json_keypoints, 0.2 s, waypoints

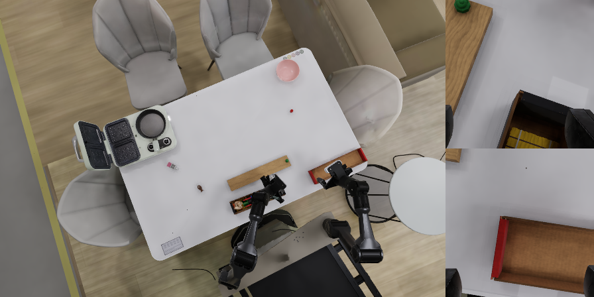R 254 -350 162, 37 7 -93, 17 -99 0, 75. L 311 -111 114, 6 -60 -80, -97 -21 8, 64. Camera 401 135 1497, 13 -5 -99, -42 -91 -1
{"right": {"points": [209.7, -357.4, 273.0, 245.9, -303.0, 161.8, 262.1, -396.1, 161.7]}, "left": {"points": [303.3, -39.5, 209.6, 269.8, -119.9, 117.1, 351.2, -102.3, 110.1]}}

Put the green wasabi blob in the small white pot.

{"right": {"points": [209.6, -357.3, 272.8, 245.7, -302.2, 161.6, 262.2, -396.6, 161.5]}, "left": {"points": [302.8, -36.9, 224.1, 282.1, -123.6, 133.5, 363.0, -102.8, 133.7]}}
